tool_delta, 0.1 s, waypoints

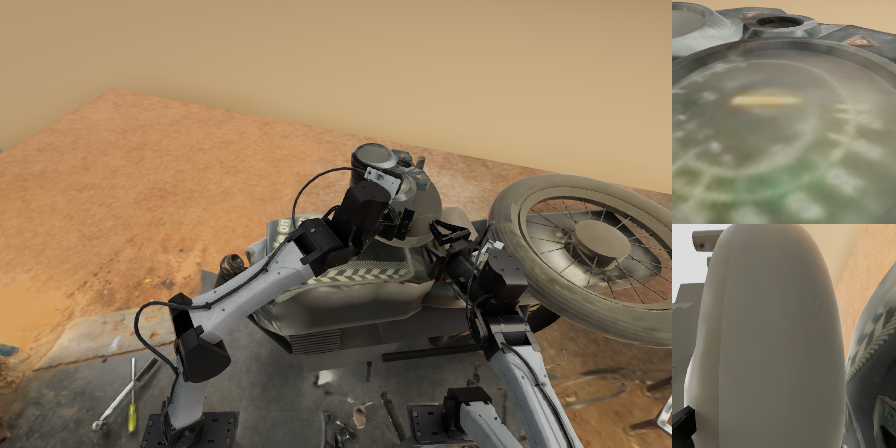R 219 535 433, -42 7 90, 1 100 -7, 80. L 122 481 482, 49 31 82, 86 -2 -51, 94. Camera 1615, 1 75 66, 100 -2 0

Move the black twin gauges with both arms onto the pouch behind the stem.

R493486493505497499482 L510499488500502502482
